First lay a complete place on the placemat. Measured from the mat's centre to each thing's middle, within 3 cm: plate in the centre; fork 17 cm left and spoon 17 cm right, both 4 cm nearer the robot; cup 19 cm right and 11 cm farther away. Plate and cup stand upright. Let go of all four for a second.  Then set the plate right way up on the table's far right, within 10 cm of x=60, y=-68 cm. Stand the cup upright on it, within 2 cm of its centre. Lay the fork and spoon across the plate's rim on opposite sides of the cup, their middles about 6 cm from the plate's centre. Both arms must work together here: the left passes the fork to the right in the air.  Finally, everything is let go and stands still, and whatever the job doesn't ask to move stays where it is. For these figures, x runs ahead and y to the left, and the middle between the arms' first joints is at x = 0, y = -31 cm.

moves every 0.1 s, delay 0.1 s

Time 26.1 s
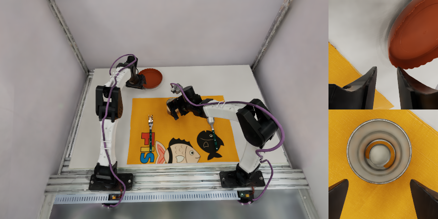C557 R512714387455569556578500563090 L463719433509592537520462590030

R484500522504500503500 L502509515504500500500
R488497516503500503500 L501506512504500500500
R490498514503501502500 L501506511503500500500
R492499512 L501505510503500500500
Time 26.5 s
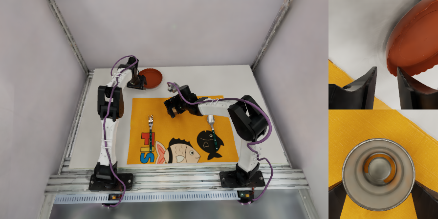C557 R508717391454568557578500563090 L463723435509592538520461590030

R493500511 L501505510503500500500
R494500509 L501506509
R495500508 L501506509
R495498508 L501504510503500500500
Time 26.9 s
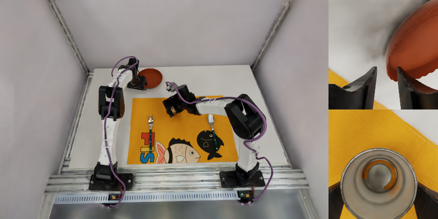C557 R506718393454568557578500563090 L463725436509592538520461590030

R495497507 L501504510503500500500
R497496506 L501505510503500500500
R497495505 L501503508503500500500
R498496504 L501501507503500500500
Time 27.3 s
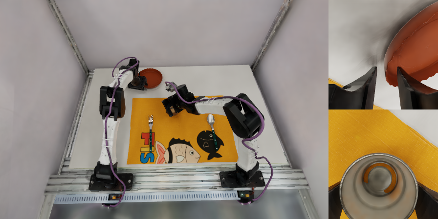C557 R506719394454568557578500563090 L463727437509592538520461590030

R498496504 L501499506503500500500
R498496504 L500498506503500500500
R499497503 L500498506
R499497503 L500498505
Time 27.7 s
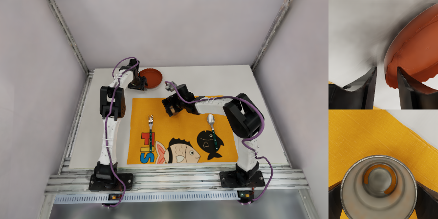C557 R505718395453567558578500563090 L463728438509592538520461590030

R500499502 L500498505
L500499503
hold
hold
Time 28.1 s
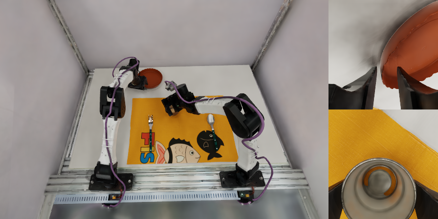C557 R505718395453566558578500563090 L464727439510591540520459589030

hold
hold
hold
R500500500500500500478 L500501499500500500470
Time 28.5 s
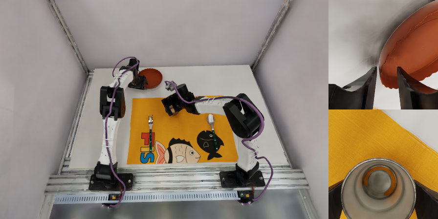C557 R505718395453566559578500563090 L464727439510591540520458589030

R500500500500500500478 L500501499500500500470
R500500500500500500483 L500501499500500500482
R500500500500500500495 L500501498
R500500499500500500495 L500501498
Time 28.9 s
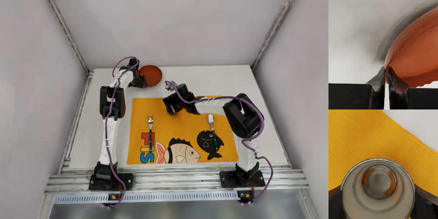C557 R505718395453566559578500563074 L463727439509591541520458589004

R500500500500500500495
R500496500500500500505 L500494500
R500492500 L500490499
R501483500 L500481499
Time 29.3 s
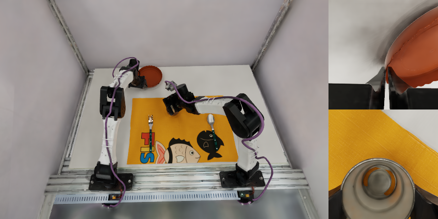C557 R505718395453566559578500563074 L463728439509591540520459589004

R501474500 L500472498
R505464500 L502460495
R509454499 L504450494
R509458499 L504454496
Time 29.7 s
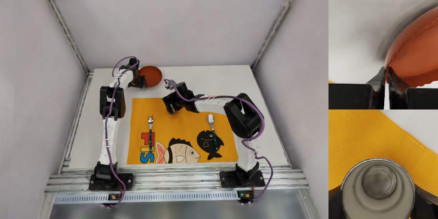C557 R505716396454568557578500563074 L463726438509592538520461590004

R507463499 L504458498
R505473500 L505461501504500499497
R505482499 L505466501504500499497
R505485499 L505467502504500499497
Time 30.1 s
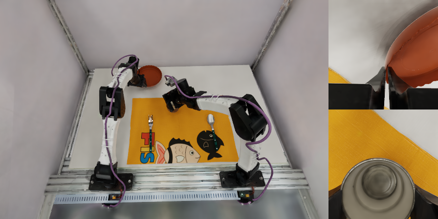C557 R505710395454567558578500563074 L463723437509593536520462590004

R504483500 L505470502504500499497
R503483501 L505477502504500499497
R503484502502499502500 L503489501
R501490502
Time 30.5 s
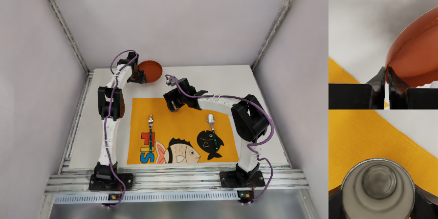C557 R506707395454567558578500562074 L464713438510591541521458588004

R500498501 L499510499
R499503499 L499512499
R498505498 L499512499
R499504499 L499511499
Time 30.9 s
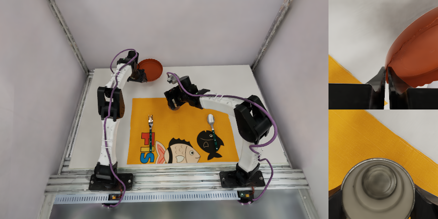C557 R507705396453566559578500562074 L465712438510590542520457588004

R499504499 L499511499
R499504499 L499511499
R499504500 L499511499
R499504500 L499510499
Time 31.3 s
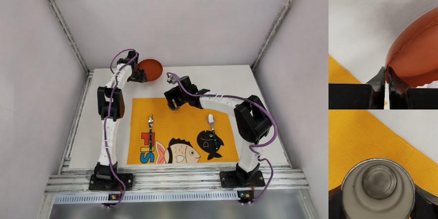C557 R507705395453566558578500563074 L465712438510590541520457588004

R500504500 L499509500
R500503500 L499508501
R500503500 L499505501
R499503500 L499502502
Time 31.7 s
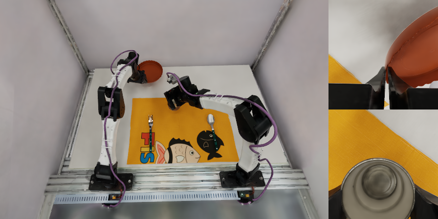C557 R507705395453566558578500563074 L465715437510591540520459589004

R499503500 L499498502
R500503500 L499497502
R500503500 L499497501
R500503500 L499498501
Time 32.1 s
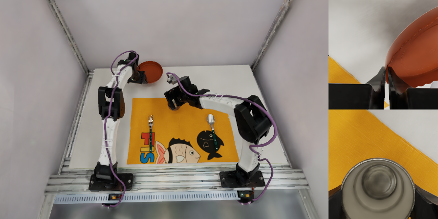C557 R507705395453566558578500563074 L465715437510591540520459589004

L499498501
L499498501
L499498500
L499498500
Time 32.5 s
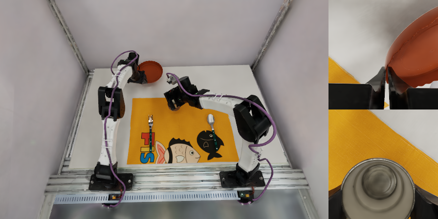C557 R507706395453567558578500563074 L465715437510591540520459589004

hold
R508500501 L501491494
R516500502 L502483488
R527500501500502500500 L504473477500505501497
R538500501 L508457470502509501497
R532499498 L509450477504509500497
R533491498502501501500 L517459473505516500497
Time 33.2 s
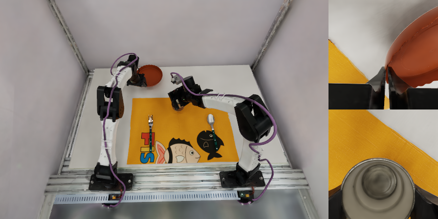C557 R514709397456569558580500561074 L464715432509593536523463590004

R533485498504501502500 L522479467503522500497
R541486497503501502500 L527498458499527501497
R546487499503502502500 L531502458499530500497
R547487501503502502500 L532495462502531499497
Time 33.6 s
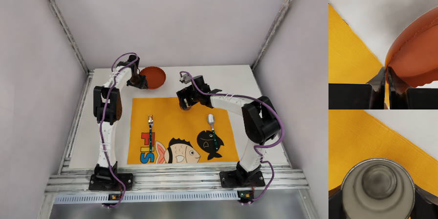C557 R525707398458568559581500558074 L468713422513594533538465586004

R545490498503501501500 L532489462504532498497
R543492496 L531483462505532498497
R542493495502499501500 L531481462505532497497
R542495495501499501500 L530482461504532498497
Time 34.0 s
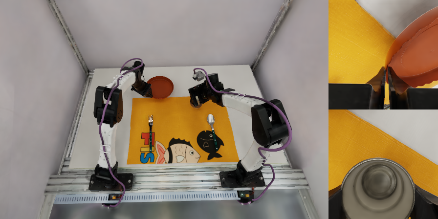C557 R540705401460567562584500554074 L475717411520595526560468573004

R542497494501500501500 L530484458503532498497
R541502492 L529486456502532498497
R540507490500499501500 L528486454501532498497
R532515490 L527486453500532498497
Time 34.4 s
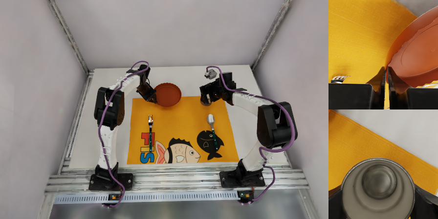C557 R555705403462566565586500550074 L482717400525595520578468554004

R524521491500498501500 L526487451499532498497
R510523493501497501500 L525489448498532498497
R501525495502497501500 L524490446498532499497
R497525496501497501500 L523492446498531499497
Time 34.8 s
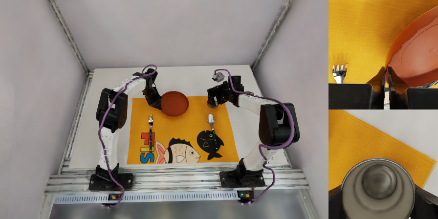C557 R564710402463567565587500549074 L490718389529595511590469530004

R497524495 L521494448497530499497
R497516495 L515492460498523498497
R498509496 L511497467497519497497
R498506495 L508501473498515497497
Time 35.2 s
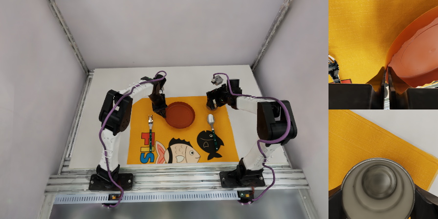C557 R564715402463567565587500550074 L496720378529596503595471507004

R498507494 L507503475498514497497
R498508493 L509504480498511497497
R498508492 L509503486499508496497
R498508492 L508503491499505496497
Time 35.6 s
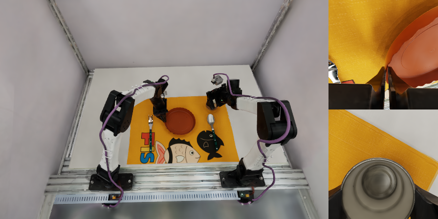C557 R563716402462566565586499550074 L496723373528596499596472498004

R499504495 L506506491498504496497
L506504490498503497497
L505506490497503497497
L505507489497503497497
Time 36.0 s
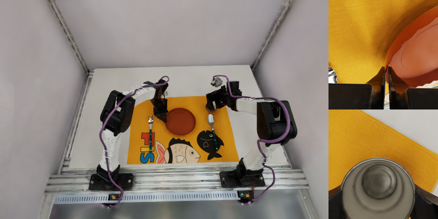C557 R563717400461566564586501551074 L497724373529596500596471496004

L505509489497503497497
L505507489496503498497
L505505489496503498497
L505503490496503498497
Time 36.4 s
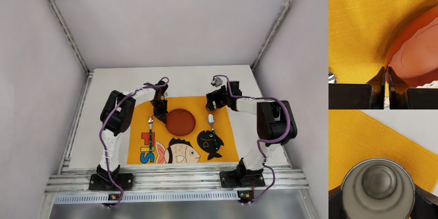C557 R563717401461566564586501551074 L497726373529596501595471496004

L505503490496503498497
L505503489496503498497
L505503489496503498497
L504502490496503498497
L503502491497502499497
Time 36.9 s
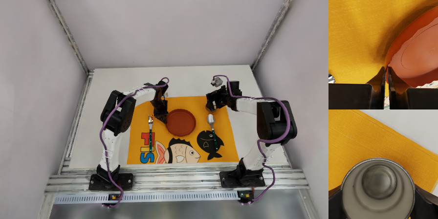C557 R563717401461566564586501551074 L497726373531595499595469495004

L501501493
L499501496
L499500498
hold
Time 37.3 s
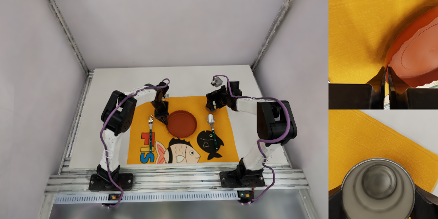C557 R563717401461566564586501551074 L498727371532595497595468494004

L498500499
L498500499
hold
R500500500500500500518 L499500499500500500520
R500500500500500500518 L499500500500500500520
R500500500500500500515 L499500500500500500517
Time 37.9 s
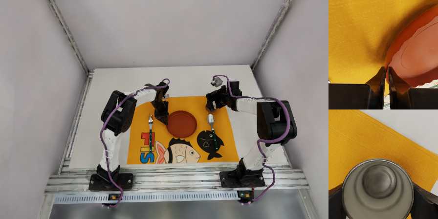C557 R563717401461566564586501551083 L498727371532595497595468494013

hold
L500499502
L500499502
L500499502
R503496495 L498491501
R506492489 L497483501
R511486480 L494469501
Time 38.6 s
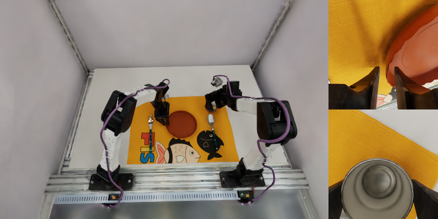C557 R563717400461566564586501551090 L498727370531595496595469494022

R514481472 L493455502
R511478468493498500488 L489443500504498501500
R507478467486497499488 L485437496507497503500
R495483468477496498479 L478452488508496508505
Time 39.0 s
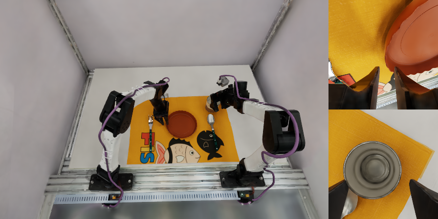C557 R568709395462565566587499550084 L496720368530595494595470494022

R487483471472496497487 L473471483508495512505
R477488473470496497478 L469492479507493515507
R469501471466496496486 L469506473505492517500
R466517469462497495478 L471509474506492517505
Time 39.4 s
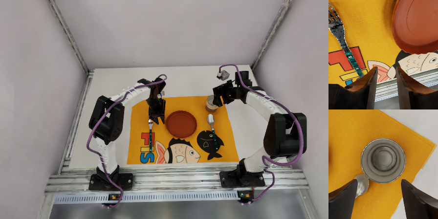C557 R565699392461574555584505553060 L490712362522598499597478495029

R467523469460499494487 L473507478509492516500
R470521471461500494479 L475502482511492514505
R471517473463501493487 L477499487512492513500
R472516474464501493491 L480496492511493510500
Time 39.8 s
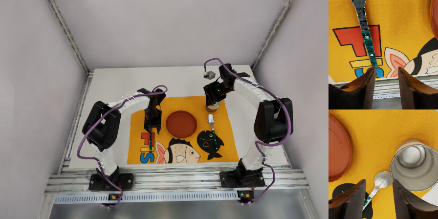C557 R553703389462588528582518555036 L482716350507600499600493498034

R475516473466501493500 L483496496510494507500
R482514473471501493500 L487496499509495505500
R487512473474501494500 L492496503508495503500
R489508475477501494500 L496496507507496502500
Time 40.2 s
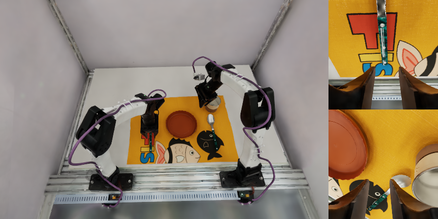C557 R545707387465594506582527551031 L477716346500600503600500501035

R488507478479501495500 L498496508506497502500
R490506480483500496500 L498496508506497502500
R491506478485500496500 L498496507506497502500
R492505479487501497500 L498496507506497501500
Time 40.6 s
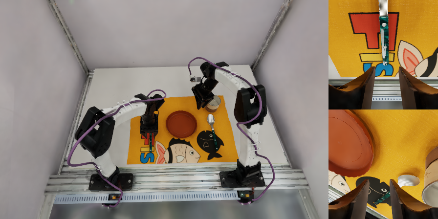C557 R543709386468595495582530548031 L477715346499600504600501502035

R490504482488501497500 L499496506505498501500
R489505484488501498500 L499497505504499500500
R488506484488500498500 L499499502
R491505484489500498500
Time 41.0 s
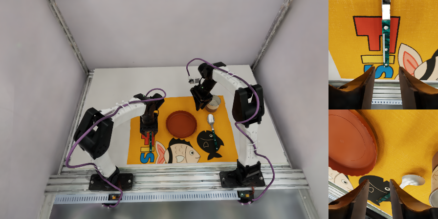C557 R541710384469595491583531547031 L476714347498600509600501504035

R493503484490501498500
R494501485491501498500
R495500486491501498500
R495501486491501498500
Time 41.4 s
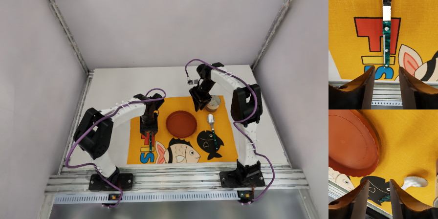C557 R540711384470595489583532546031 L476715348498600509600502504035

R495501486491500498500
R496502486492500498500
R499501489494500499500
R501499493496501499500
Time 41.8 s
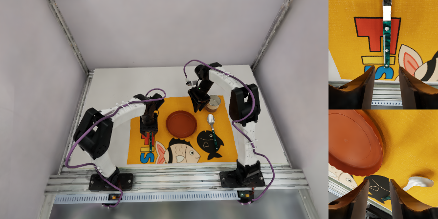C557 R539711382471594485583533545031 L476715347498600509600502504035

R502498498
R501499500
hold
R501501502
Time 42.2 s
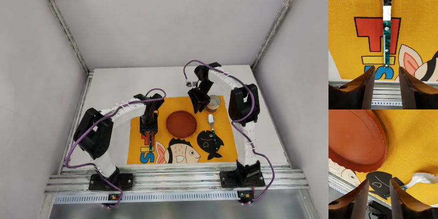C557 R539711380471594482584534543031 L476715347498600509600502504035

R501501502
R501501502
R501501502
R501501502
R500507501
R498512501
R497518500
R497523500
R497526497
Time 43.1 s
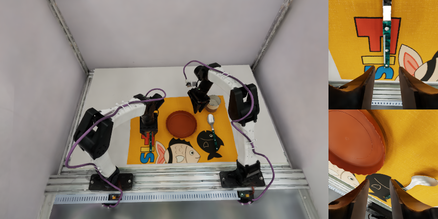C557 R538713381471594483584534543031 L476715347498600509600502504035

R496526497
R495524497
R494522497
R493521496
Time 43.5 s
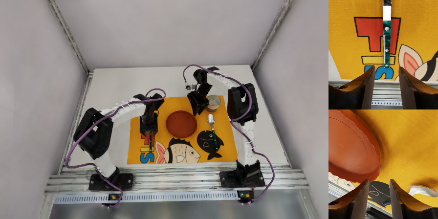C557 R538719381471594482584534542031 L476715347498600509600502504035

R492520495
R493516495
R494515496
R495514495
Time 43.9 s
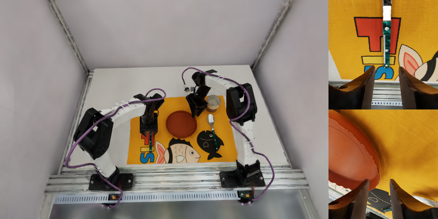C557 R537722380471594483584534543031 L476715347498600509600502504035

R496514495
R495515493
R495515493
R495513494
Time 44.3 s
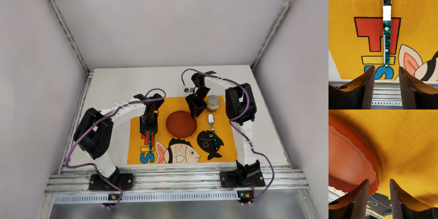C557 R536725380471594483584534543031 L476715347498600509600502504035

R496510494
R497508495
R498506494
R498506494
